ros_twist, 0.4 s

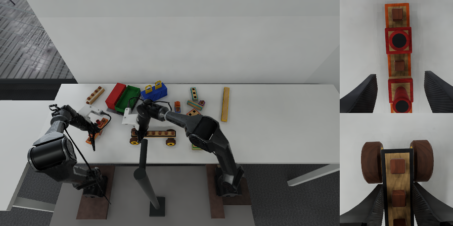R 227 104 85, -2 23 -97, 100 -1 -2, 31. L 256 356 77, 23 -11 -97, -39 -92 1, 51. Camera -175 -37 889, 54 0 -84, 0 -100 0

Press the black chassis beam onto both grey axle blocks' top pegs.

right_twist: {linear: {x: 0.002, y: -0.002, z: -0.034}, angular: {x: -0.06, y: 0.03, z: -0.01}}
right_gripper: {position: 0.000}
left_twist: {linear: {x: 0.000, y: 0.000, z: 0.000}, angular: {x: 0.00, y: 0.00, z: 0.00}}
left_gripper: {position: 0.051}
